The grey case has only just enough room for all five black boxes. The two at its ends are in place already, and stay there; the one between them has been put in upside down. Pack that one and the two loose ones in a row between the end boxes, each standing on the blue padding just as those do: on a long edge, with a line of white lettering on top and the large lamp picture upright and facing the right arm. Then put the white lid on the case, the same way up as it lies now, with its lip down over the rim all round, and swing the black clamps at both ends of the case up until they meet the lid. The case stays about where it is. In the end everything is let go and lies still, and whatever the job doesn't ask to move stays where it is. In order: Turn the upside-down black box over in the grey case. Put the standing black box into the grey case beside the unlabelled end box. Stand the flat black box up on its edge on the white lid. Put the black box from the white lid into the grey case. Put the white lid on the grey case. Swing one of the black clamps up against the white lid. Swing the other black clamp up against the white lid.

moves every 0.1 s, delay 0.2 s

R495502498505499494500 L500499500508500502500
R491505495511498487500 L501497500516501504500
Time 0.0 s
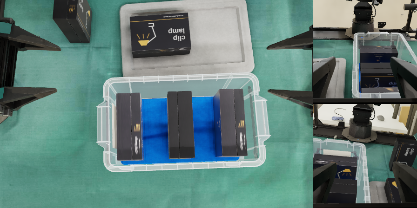C580 R543626286400503502501486599065 L458625286600501498498497400064

R482506491519494478500 L502493500530502506500
R476507487524491472500 L502487502540503508500
R472509483528485467500 L503484503550505509500
R470509483530481465500 L503483504555507511500
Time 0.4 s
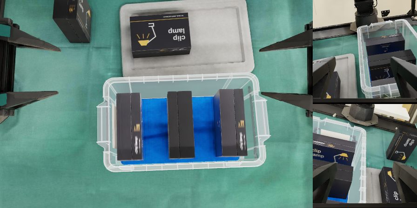C580 R539630285403523500493471595065 L458626285600509496494521402064

R471510483527478464500 L503483502556511512500
R471509482526476464500 L503485501555514513500
R472507481524474465500 L504484500551517513500
R472507481522472465500 L504484502550517513500
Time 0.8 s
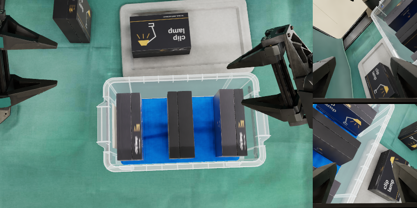C580 R529635281424564496453450573065 L459622286597526498478579442064

R473506482519469466500 L504484503549519513500
R473505483516468465500 L503484502550522513500
R475510483512469468500 L503485501548526513500
R478516484509471470500 L503484502547528513500
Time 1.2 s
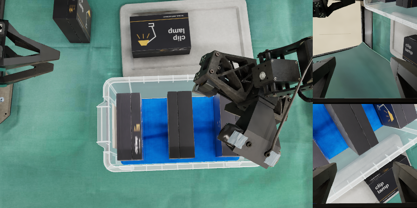C580 R519641275463593496412466534065 L459619286590543498457590512064

R485527487505479479500 L503484502545529513500
R491535490503486487500 L503484502544531513500
R496533494501493495500 L502486503538529511500
R498530495500497499500 L502487503533527510500
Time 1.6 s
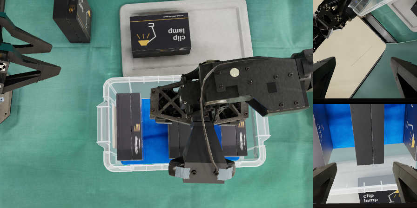C580 R512651272498600500400498502065 L460615286580560497463554576064

R501516496 L502489503524520508500
R502504496 L501490502517515506500
R502495496 L501492502509508502500
R502494496 L501493502504503500500
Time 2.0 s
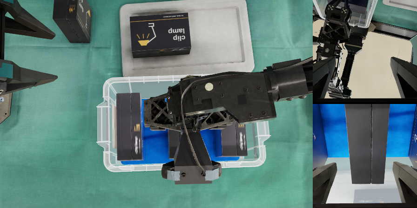C580 R511662271502600500400502499065 L461612286571570498487516598064

R502493496 L500494502
R503493496 L500494502
R502493497 L501494502
R502493498 L501494502
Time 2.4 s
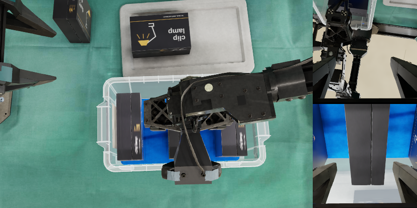C580 R511662271502600500400502499065 L461612286570572498492511599064

R501494499 L500496502
R501496499 L500498502
R500497500
hold
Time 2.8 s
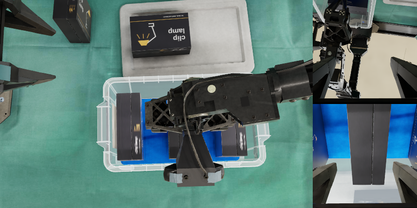C580 R511661270501600500400501498065 L461611287570571498492511599064

hold
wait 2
R497512497
R495524494
R495533494
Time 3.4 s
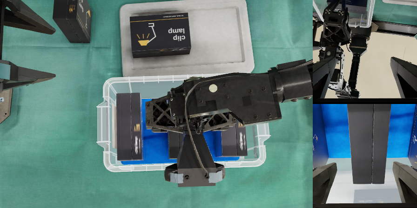C580 R511661270501600500400501498065 L461610287570571498492510599064

R497537496
R499537499
R500537501
R500526501
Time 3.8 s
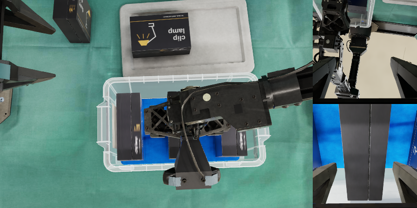C580 R510669269500600500400500497065 L461610287570571498492510599064

R500515501
R500508501500502499460
R500507501500502499460
R501507502500501499460
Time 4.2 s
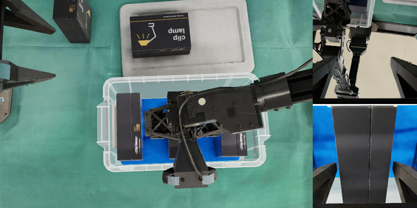C580 R510675269499600500400499497058 L461610287570571498492510599064

R500507502500501499460
R500506501500501499460
R501488501
R501471500
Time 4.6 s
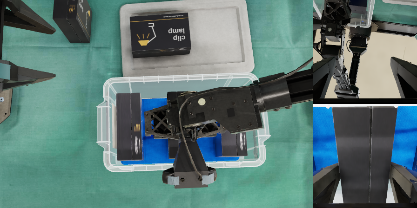C580 R510676269499600500400499497052 L461610287571571498492510599064

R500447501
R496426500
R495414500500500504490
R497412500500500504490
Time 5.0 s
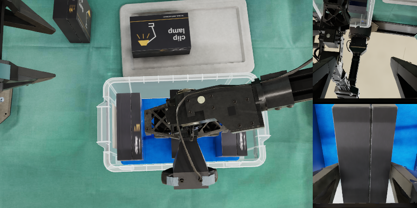C580 R511668269504600500400504498052 L461610287571571498492510599064

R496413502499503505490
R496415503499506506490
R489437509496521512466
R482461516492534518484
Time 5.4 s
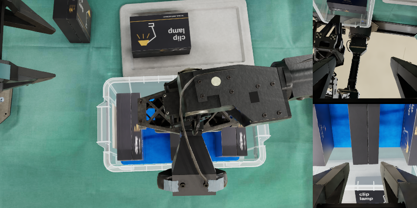C580 R510641268502600500400502500026 L461610287571571498492510599064

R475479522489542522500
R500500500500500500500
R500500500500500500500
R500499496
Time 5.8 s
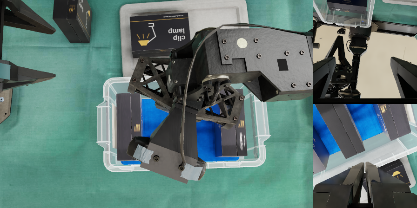C580 R504631273486599495407489535000 L461610287571571498492510599064

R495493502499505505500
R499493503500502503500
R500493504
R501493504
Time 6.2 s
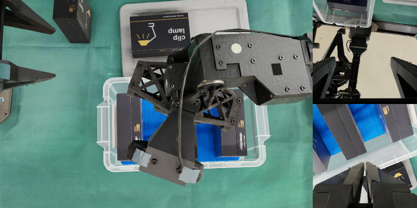C580 R504633271488599495407490534000 L461610287571571498492510599064

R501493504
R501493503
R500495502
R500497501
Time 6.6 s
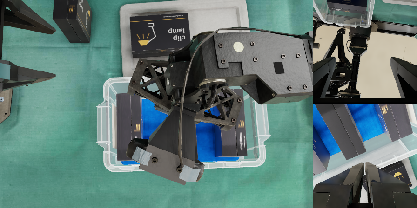C580 R504632272487599495407489535000 L461610287571571498492510599064

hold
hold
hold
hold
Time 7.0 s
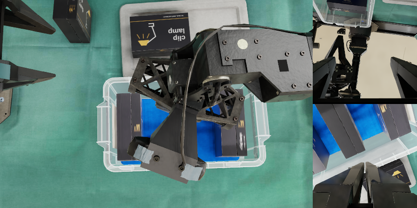C580 R504631272486599495407488535000 L461610287571571498492510599064

hold
R502512498501495498540
R505524497502490497540
R508538495503485495540
R510543494504483495534
R510546492504482494521
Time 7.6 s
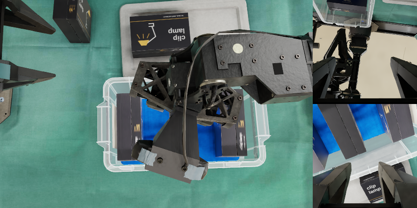C580 R505636272488599496405490529037 L461610287571571498492510599064

R511546490504482494509
R510543491503484494500
R509540493502486494500
R506529494502491495500
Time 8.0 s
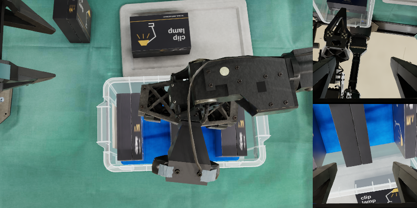C580 R508650271494600498401494509064 L461610287571571498492510599064

R504518496501495497500
R503511496501497497500
R503509496500498497500
R503509496500498497500
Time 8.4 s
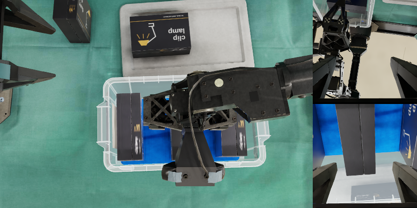C580 R509656271496600499400496501064 L461610287571571498492510599064

R502509496500498498500
R502507496
R501504497
R500503499
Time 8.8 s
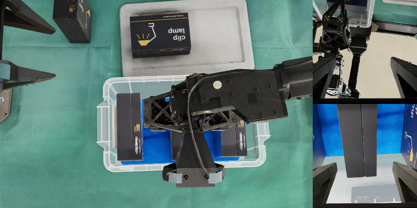C580 R510657270497600499400497500064 L461610287571571498492510599064

hold
hold
hold
hold
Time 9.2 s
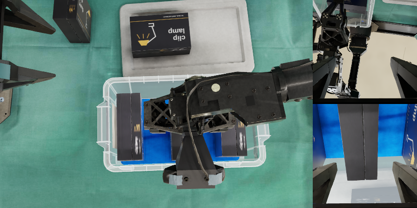C580 R510658269498600499400498499064 L461610287571571498492510599064

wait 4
R502510497501499499500
R504520495501499498500
R503527495
R502527498500499498500
R501526500
R500525500
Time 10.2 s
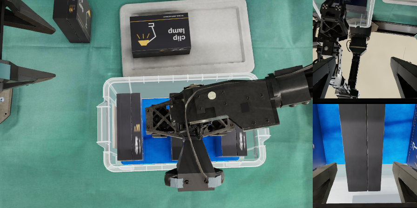C580 R511665268500600500400500498064 L461610287571571498492510599064

R500524501
R500523502
R500515502
R499506502
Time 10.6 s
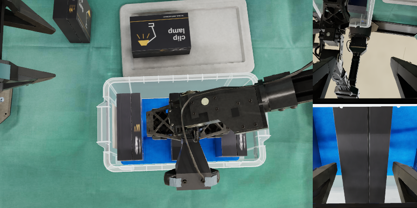C580 R511674268501600500400501497064 L461610287571571498492510599064

hold
hold
hold
R500501501501500500460
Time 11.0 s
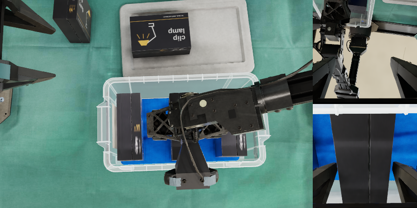C580 R511676268501600500400501497064 L461610287571571498492510599064

R500501501501500500460
R500500501500500500460
R500500501500501500460
R500499501500500500460
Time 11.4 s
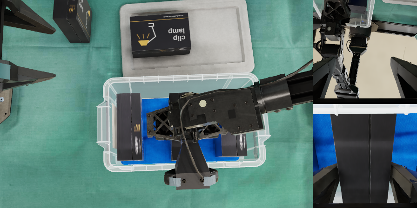C580 R511676268501600500400501497052 L461610287571571498492510599064

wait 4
R500489501
R500478501
R499463500
R496448500500500503490
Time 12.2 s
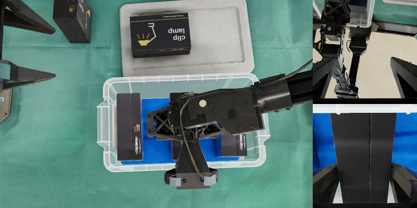C580 R512676268502600500400502497052 L461610287571571498492510599064

R495435498500500504490
R495427498500500504490
R496424498499500504490
R498423498499500504490
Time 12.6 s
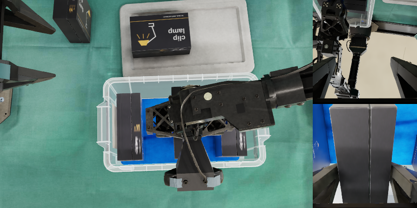C580 R512662269504600501400504497052 L461610287571571498492510599064

R496426500498505506490
R494428502498510508490
R486448508495523513490
R480467514492535518490
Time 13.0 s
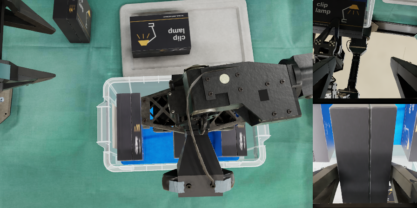C580 R511639269502600500400502500052 L461610287571571498492510599064

R474482518488542521490
R473487520485544523490
R473490519482543523490
R472491519480542522490
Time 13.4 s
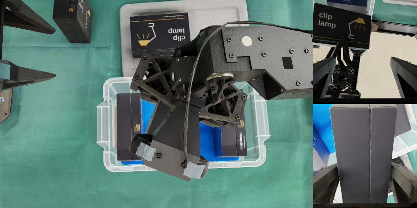C580 R504631274482598495411486543052 L461610287571571498492510599064

R472490519477541522490
R472490519475540522490
R473489518475537521490
R475488517475533520490
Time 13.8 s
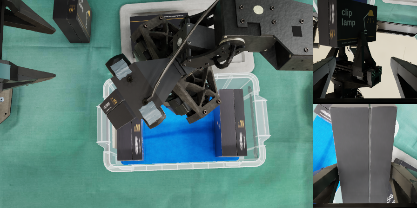C580 R494631281455589489450485585052 L461610287571571498492510599064

R480488513480524516490
R485487510484517513490
R492487504491509509490
R496488501496504506490
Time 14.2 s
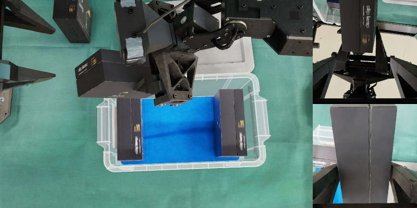C580 R486632287436576488487504599052 L461610287571571498492510599064

R499486499498502504490
R499486499499501504490
R499486499499501504490
R499486499499501504490
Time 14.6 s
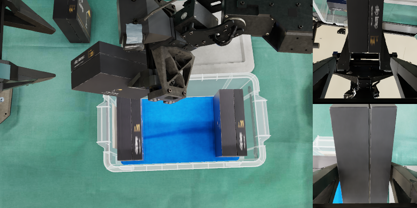C580 R485632288433573488492509599052 L461610287571571498492510599064

R499490500
R499493500
R499496500
R499497500
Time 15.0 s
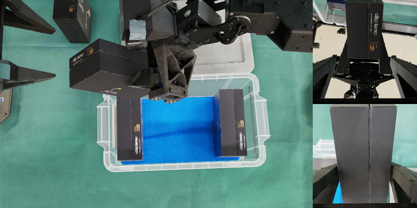C580 R485630288431571488492509599052 L461610287571571498492510599064

R499498500
R499498500
hold
hold
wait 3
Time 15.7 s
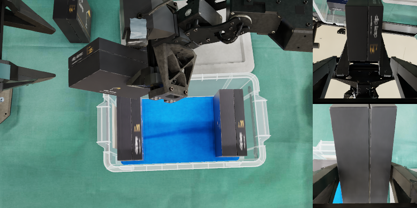C580 R485629288430570488492510599052 L461610287571571498492510599064

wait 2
L504512500
L507524500
L512532500500501500500
L516534499
L520532500
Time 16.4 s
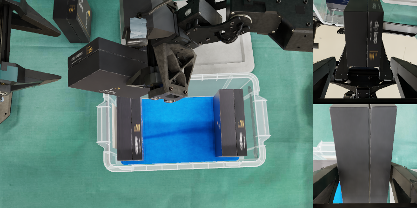C580 R485629288430570488492510599052 L463614287571570498492510599064

L522530499
L522528499
L520526499
L511517499
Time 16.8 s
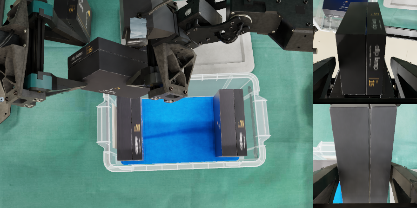C580 R485629288430570488492510599052 L470624287571570498493510599064

L504510499
L500505499501500501460
L499504499501500501460
L498504498500501501460
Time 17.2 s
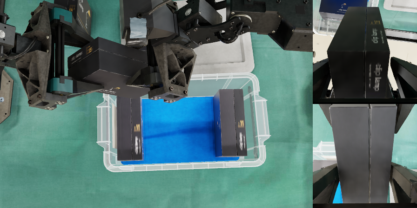C580 R485628288430570488492509599052 L475628287571570498492510599058

L498504498500501501460
L499503499500501501460
R500501500500500500514 L498503499
R500501500500500500514 L499502499
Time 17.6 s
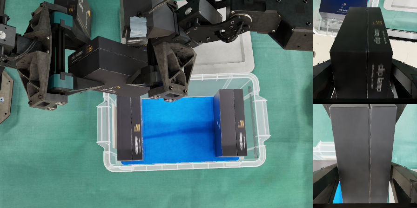C580 R485629288430570488492509599052 L475629287571570498492510599052

R500500500500500500512 L499502499
L501498499
L501498499
L501498500
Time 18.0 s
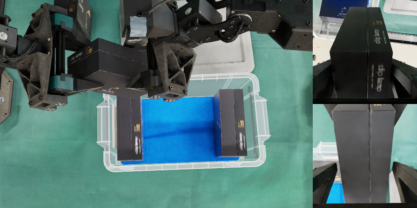C580 R485628288430570488493510599064 L474630287570571498493510599052

L501498500
R509492502 L501498500
R518483503
R530472501504503500500
R538468501506507499500
R534474498508508498500 L500498500494493499490
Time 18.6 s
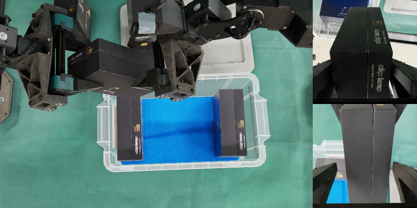C580 R488624288429570488493509599064 L474630287570571498493510599052

R528482493508506498500 L500498500487486500490
R515496496506503497500 L500499500477476500490
R507504499503501497500 L499500500469470500490
R501508501502501497500 L500499500462463500490
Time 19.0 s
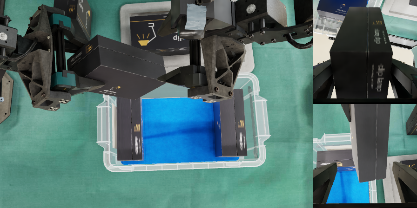C580 R499612287428570500501502600064 L475630287570571499480521596052

R500508501 L500499500457458500490
R500508501 L500499500455455500490
R499507499 L500499500455455500490
R499506500 L500499499455455500490
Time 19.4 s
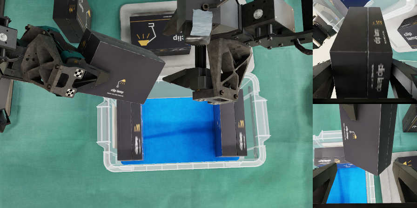C580 R500612287429571502502500600064 L474630287571571498441560555052

R499506500 L500499499455456500490
R499506500 L500498499455456500490
R500505500 L500498500454455500490
R500504500 L500499499454455500490
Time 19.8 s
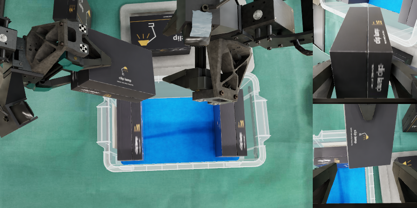C580 R500612287430571502502499600064 L474630287571571499431568475052

R500502500 L501498500455456500490
R494506500 L501498500460460500490
R490510500 L500500497463465501490
R486513500 L500499499473474500490
